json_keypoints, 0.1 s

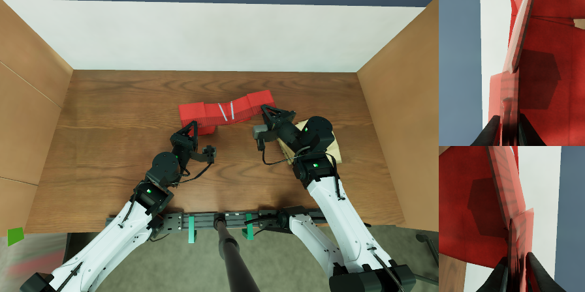R 353 -146 285, 85 46 -25, 26 6 96, 13. L 302 86 278, 93 -33 -12, -12 2 -99, 12. Camera 65 30 785, 32 -4 -95, -3 -100 4
{"right": {"points": [250.8, -201.1, 315.7, 348.7, -146.7, 269.6, 357.0, -144.8, 301.0]}, "left": {"points": [189.8, 125.6, 292.3, 300.0, 85.9, 261.9, 303.9, 85.2, 293.7]}}

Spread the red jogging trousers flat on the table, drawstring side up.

{"right": {"points": [229.5, -206.5, 297.4, 324.5, -152.0, 247.3, 331.3, -150.3, 266.0]}, "left": {"points": [162.9, 118.8, 274.9, 272.0, 79.6, 242.2, 276.1, 80.1, 261.8]}}
